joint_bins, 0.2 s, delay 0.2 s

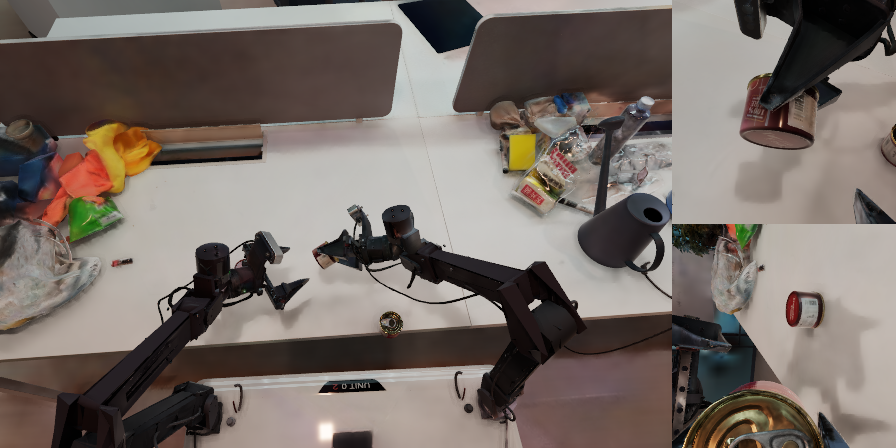R joints 33 97 52 17 -47 57, 305 33 139, 12 94 -33, 13 -34 -93, 52. L joints -16 65 31 5 43 18, 275 106 152, 42 -83 -37, -87 -48 9, 87. Camera -89 20 911, 52 -1 -85, -5 -100 -2

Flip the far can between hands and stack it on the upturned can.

127 135 118 167 124 157 108 129 145 116 182 137 113 254
